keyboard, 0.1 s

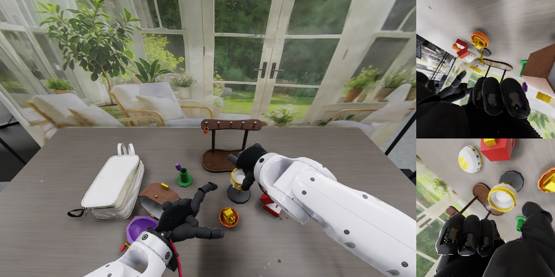R 122 461 338, 1 99 12, 21 12 -97, 76, tips -48 -106 209, -34 -199 206, -10 -118 108, 4 -115 107, 15 -113 96. L 6 480 209, 86 50 9, -6 -8 100, 91, tips -63 103 195, -44 215 193, -8 128 111, 4 125 96, 20 119 86. Camera 616, 0 68 73, 100 0 0

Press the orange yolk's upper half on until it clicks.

R> d17 f3 s1 e2 j2 z3
